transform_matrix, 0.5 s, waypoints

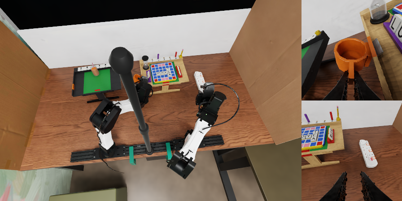R 245 -341 250, 91 -11 -41, -11 -99 1, 19. L 416 39 156, 93 18 -31, 1 -88 -47, 6. Camera -194 -10 1011, 48 -3 -88, -10 -99 -2
right matrix: 0.407 -0.115 0.906 0.245 -0.041 -0.993 -0.107 -0.341 0.912 0.007 -0.409 0.250; gripper: 0.019
left matrix: 0.363 0.014 0.932 0.416 -0.432 -0.883 0.181 0.039 0.826 -0.469 -0.314 0.156; gripper: 0.006

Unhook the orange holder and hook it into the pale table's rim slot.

right matrix: 0.407 -0.114 0.906 0.245 -0.040 -0.993 -0.107 -0.341 0.913 0.007 -0.409 0.250
left matrix: 0.382 0.011 0.924 0.411 -0.205 -0.974 0.096 0.042 0.901 -0.226 -0.369 0.131; gripper: 0.000
